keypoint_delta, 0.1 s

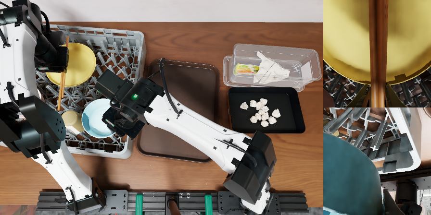R -139 612 143, -45 87 -19, 77 28 -57, 6. L -332 615 355, -3 100 7, 100 3 6, 14. Camera 792, 0 94 34, 100 0 0

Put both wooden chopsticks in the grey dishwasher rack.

R498504500507502495498498502 L501507505497499498507500499
